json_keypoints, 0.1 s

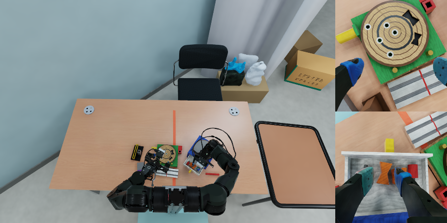R 231 -141 98, -44 49 -75, 59 79 18, 24. L 272 78 100, 55 -32 -77, -49 -87 1, 88. Camera -84 30 1320, 51 1 -86, 1 -100 0
{"right": {"points": [283.5, -199.8, 187.9, 218.0, -158.2, 93.8, 244.0, -123.2, 101.6]}, "left": {"points": [205.7, 116.2, 192.1, 245.4, 31.0, 100.0, 298.8, 124.7, 99.5]}}

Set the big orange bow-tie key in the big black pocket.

{"right": {"points": [280.9, -199.2, 180.7, 216.0, -156.7, 86.5, 242.0, -122.2, 94.4]}, "left": {"points": [205.8, 116.0, 192.2, 245.5, 31.0, 100.0, 298.7, 124.8, 99.5]}}
